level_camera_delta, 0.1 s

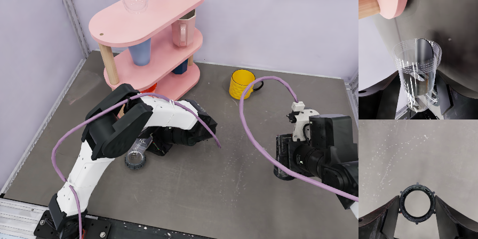R 277 595 305, -6 75 66, 100 -1 9, 50. L -118 708 443, -66 61 45, 49 79 -36, 49. Camera 749, -1 80 60, 100 1 0

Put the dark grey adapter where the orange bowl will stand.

R500500500500500500459 L500500500500500500513
